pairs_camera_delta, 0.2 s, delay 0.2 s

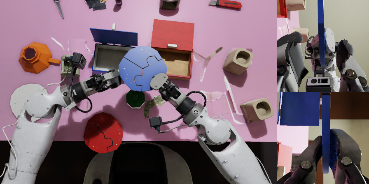R 51 -41 762, -74 -66 12, 0 -18 -98, 7. L -71 -54 767, 91 -41 7, 0 -18 -98, 38. Camera 925, 0 -17 -98

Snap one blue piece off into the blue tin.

R: position x=+0 y=+0 z=+0 rotation rx=+0.0 ry=+0.1 rz=+0.0 grip=-7 | L: position x=+16 y=-6 z=+2 rotation rx=+0.0 ry=+0.2 rz=+0.1 grip=+1
